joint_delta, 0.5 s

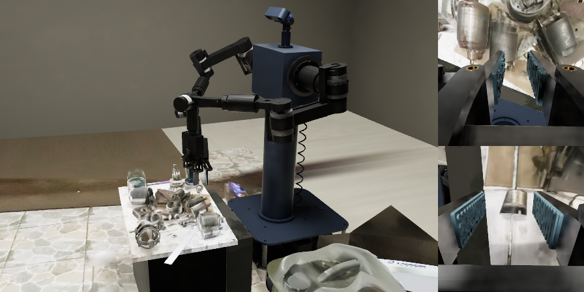R joints -29 65 -78 82 46 -32, 401 -5 48, 9 49 -87, 99 -17 1, 49. L joints 7 82 -54 95 -85 112, 475 131 131, 1 0 -100, 37 -93 0, 24. Camera 951 1737 894, -32 -88 -34, -94 34 0

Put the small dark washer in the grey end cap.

R517492484507511508501 L488497495492492498501
